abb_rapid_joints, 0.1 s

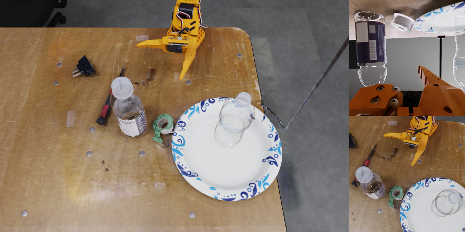R joints 8 -105 93 30 -88, 189 -36 109, 94 -14 -30, 15 99 2, 114. Camera 545 -36 601, -45 0 -89, 0 100 0
MoveAbsJ [8.4,-105.3,92.6,29.8,-88.3], vmax, fine, tool0;
g_MoveTo 113.8;

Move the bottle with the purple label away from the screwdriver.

MoveAbsJ [10.3,-93.6,88.0,21.8,-88.6], vmax, fine, tool0;
g_MoveTo 73.6;
